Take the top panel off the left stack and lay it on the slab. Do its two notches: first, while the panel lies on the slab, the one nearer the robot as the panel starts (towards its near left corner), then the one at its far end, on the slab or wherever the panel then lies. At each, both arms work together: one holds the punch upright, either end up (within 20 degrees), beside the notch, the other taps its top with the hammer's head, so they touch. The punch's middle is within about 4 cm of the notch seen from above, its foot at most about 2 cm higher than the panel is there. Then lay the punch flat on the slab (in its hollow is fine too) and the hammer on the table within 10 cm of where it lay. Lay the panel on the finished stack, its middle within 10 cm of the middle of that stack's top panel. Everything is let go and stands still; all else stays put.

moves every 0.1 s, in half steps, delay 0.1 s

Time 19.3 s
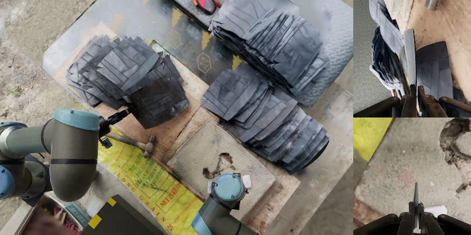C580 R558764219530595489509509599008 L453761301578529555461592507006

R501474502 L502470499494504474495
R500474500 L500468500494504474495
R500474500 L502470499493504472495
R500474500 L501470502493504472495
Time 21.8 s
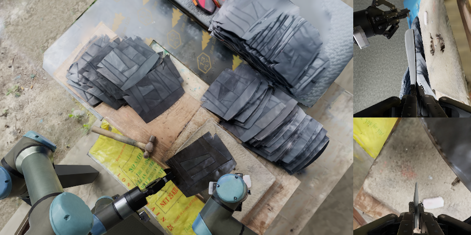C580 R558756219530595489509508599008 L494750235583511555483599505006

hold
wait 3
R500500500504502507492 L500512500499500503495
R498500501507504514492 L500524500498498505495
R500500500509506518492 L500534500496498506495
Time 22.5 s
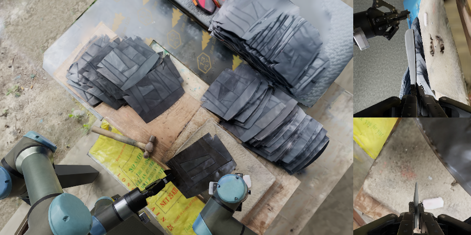C580 R557756219528596490509508599008 L494750235583512555483598504006

R501498502509506518492 L501536502496498506495
R501498502509506518492 L500536500495500507495
R499498503507506519492 L500536500495500507495
R502498504505504511492 L498522501
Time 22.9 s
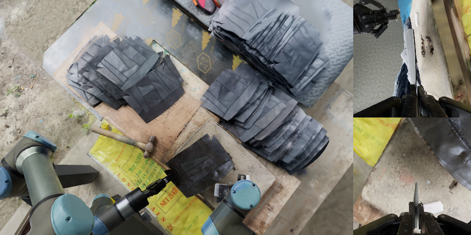C580 R557757219516599495513503599008 L494757235581517555479598501006

R502498504505506511492 L501520502497498504495
R501498502507506514492 L499526503498498505495
R500500500507508519492 L500534500496498506495
R501496502509506518492 L498536501496500506495
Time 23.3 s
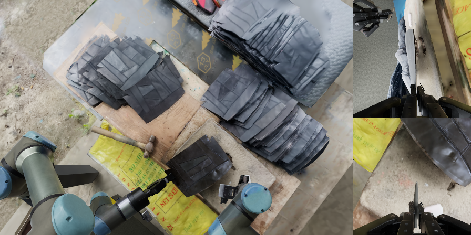C580 R557757219507600498516501599008 L494761235580521556476597499006

R501498502509506518492 L500536500496500506495
R501498502509506518492 L499536503497500508495
R502498504507506519492 L501536502496498509494
R502498504507506519492 L501536502495498507493
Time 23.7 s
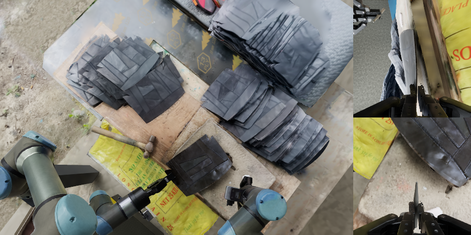C580 R556757219496600503520498598008 L493767235579525555472596497007

R501498502506504513492 L500522500
R501500502505506511492 L497510499498500501529
R501500502506506513492 L496502497501500502528
R500502500507508519492 L487502493498500505528
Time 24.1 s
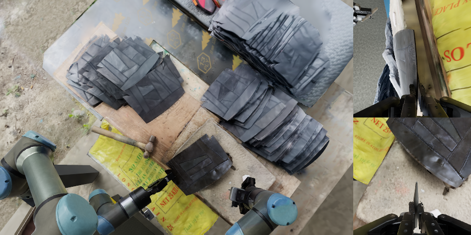C580 R556756220487599507524496597008 L493771235578528555470595495013

R501498502509506518492 L479500486496500509518
R501498502507506519492 L473498482492498511505
R501498502507506519492 L473498482492498511500
R503500501505504513492 L483498488494498505500
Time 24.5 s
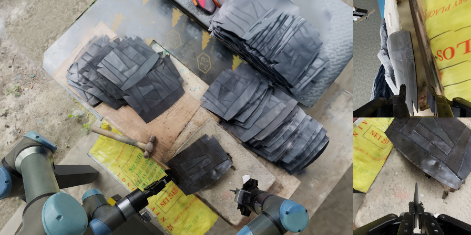C580 R556756220476596513528494596008 L490771232576534555464593492036

R501500502506504513492 L487496493485498505516
R501498502507506514492 L491492496477496507516
R501498502509508518492 L490484498464492509515
R503498501509508518492 L496484500462490508500
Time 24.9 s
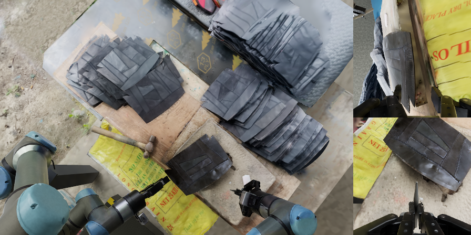C580 R556756220468593518532493595008 L487770231573543552460590481051

R501500502509506518492 L497482504456490506500
R502498504507506519492 L497484504459490507500
R502498504504504512492 L498488501473494505500
R504498503504504509492 L498488501476494505500
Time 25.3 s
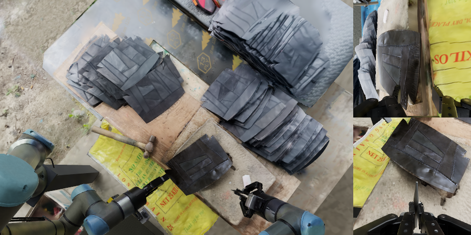C580 R555756220458588524536492593008 L486767231568559544458580457052

R503500501505504511492 L498490501475494504500
R502500499506504513492 L499486503470492504500
R500494500505506515492 L500486500469492505500
R501484502507506514492 L498482501463492507500
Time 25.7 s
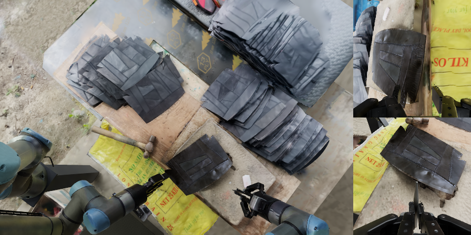C580 R555756220453584527539492592008 L486765232564567536458571443052

R502478504507508519492 L498480501457490508500
R503478501509506518492 L498480501456490506500
R503478501509506518492 L498480501456490506500
R503478501509506518492 L496480502456490506500
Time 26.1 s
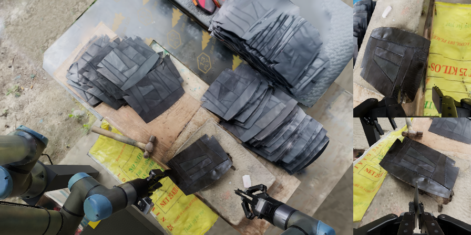C580 R555752220446577533544492589008 L485762232559578520459551424052

R504486503505504513492 L498486501473494505500
R504494503503502505492 L500494500489498501500
hold
hold
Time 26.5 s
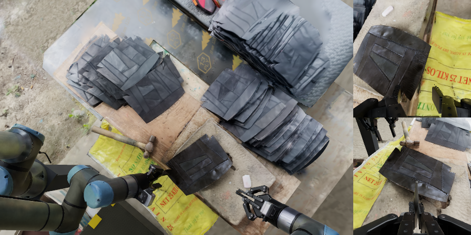C580 R555750221441572537546493588008 L485760232557582510461538416052

hold
hold
L495508512497498504500
L480522544490496507500
L456540585479494513500
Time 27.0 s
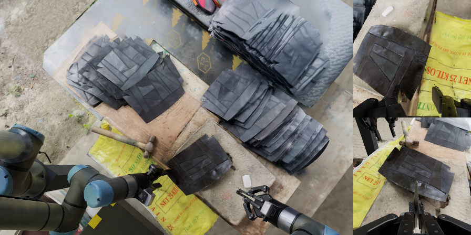C580 R556750221442572537546492588008 L484761233556582510461537416052

L431550613471492513500
L414548622462490510500
L406538615461490506500
L407524596462490501500
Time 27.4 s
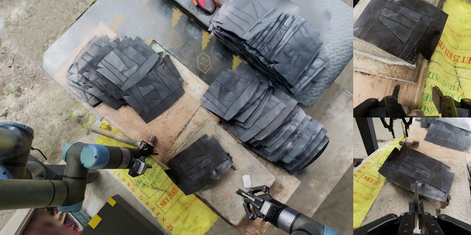C580 R555750221442572537546492588008 L472769252550587496463517408052

L421512571470492497500
L448504544479494497500
L479500520490498498500
L496500504
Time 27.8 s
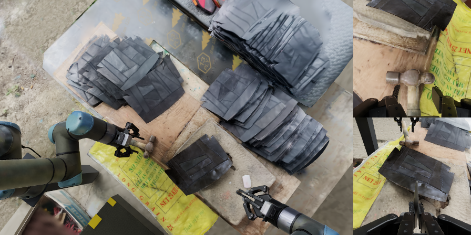C580 R555750221442572537546492588008 L459771265551584483468500405052

hold
hold
hold
L499510503
L500520504501498502500
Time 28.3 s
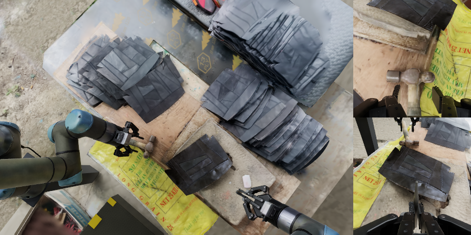C580 R555750221442572537546492588008 L459771265551584482468500405052

L500528504
L501528502
L501528502
L500528500
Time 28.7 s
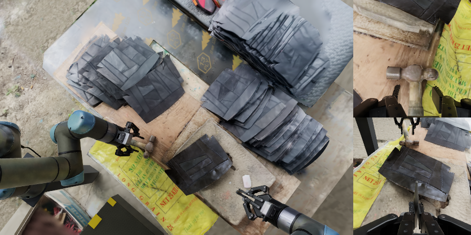C580 R555750221442572537546492588008 L459776265551585483469500405052

L500518500
L500516500
L500516500
L500518500
